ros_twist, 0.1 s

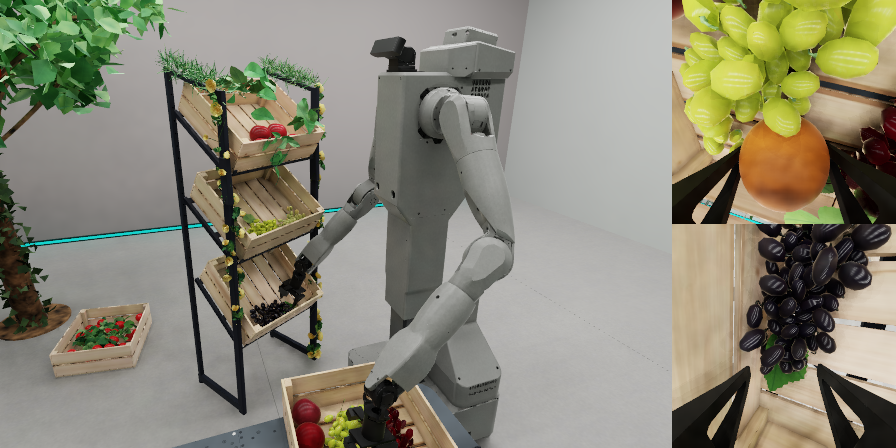R 413 -434 453, 36 -15 -92, 59 -72 35, 71. L 427 555 533, 19 13 -97, -97 -11 -21, 81. Camera 750 1244 1466, -31 -89 -34, -95 33 0

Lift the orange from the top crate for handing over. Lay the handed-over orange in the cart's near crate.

right_twist: {linear: {x: 0.032, y: -0.004, z: -0.050}, angular: {x: 0.00, y: 0.00, z: 0.00}}
right_gripper: {position: 0.072}
left_twist: {linear: {x: 0.013, y: 0.011, z: 0.006}, angular: {x: 0.00, y: 0.02, z: 0.03}}
left_gripper: {position: 0.090}
